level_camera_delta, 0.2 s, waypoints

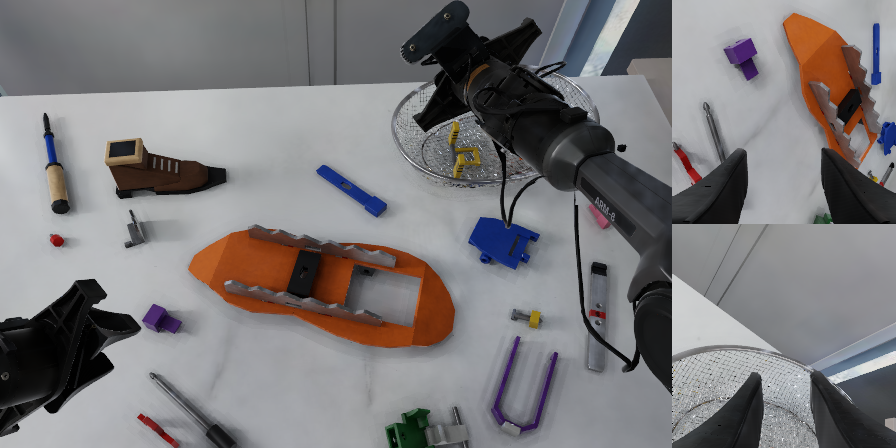R 156 467 556, -4 49 87, 74 -57 36, 28. L -214 499 198, 42 76 49, 59 -64 49, 45. Camera 643, 0 83 56, 100 0 0

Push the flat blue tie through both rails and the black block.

R465540461462516500501 L494493487504486482501
